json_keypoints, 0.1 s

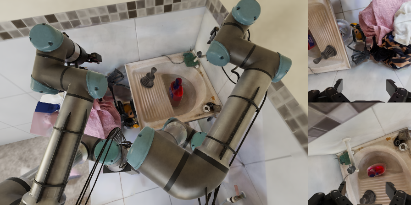R 396 -292 424, 40 -1 -92, -91 12 -40, 82. L 377 287 423, 49 0 -87, 1 100 0, 88. Camera -153 11 991, 46 -2 -89, -7 -100 -1
{"right": {"points": [347.3, -290.6, 533.7, 441.8, -298.0, 444.2, 349.5, -286.1, 403.4]}, "left": {"points": [318.6, 286.9, 528.0, 377.4, 340.3, 423.2, 376.7, 232.8, 423.1]}}

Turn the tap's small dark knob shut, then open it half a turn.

{"right": {"points": [375.6, -292.9, 527.9, 458.4, -273.3, 430.6, 376.9, -314.1, 400.4]}}
